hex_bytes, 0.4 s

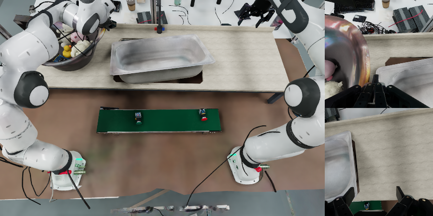R 441 627 753, -9 99 8, 99 10 -7, 88. L -313 764 873, -5 88 48, 100 6 -1, 0. Camera 1126, 1 91 42, 100 -2 0

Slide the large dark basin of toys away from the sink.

8008008008008008000097C86AB7EF800800800FFF
